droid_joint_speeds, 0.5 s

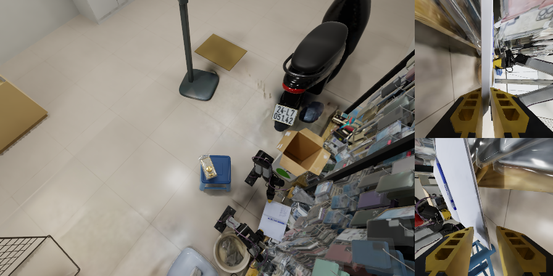R joints -13 114 51 -42 -59 -22, 273 -146 25, 5 87 -50, 4 -50 -86, 36. L joints 0 75 3 35 59 -46, 212 88 72, 41 -86 -31, -5 -36 93, 10. Camera -58 -395 1801, -25 34 -91, 80 60 0

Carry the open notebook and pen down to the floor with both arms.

[0.00, 0.00, 0.00, -0.01, 0.00, 0.01, 0.76, 0.00, 0.00, 0.00, 0.00, 0.00, 0.00, 0.94]
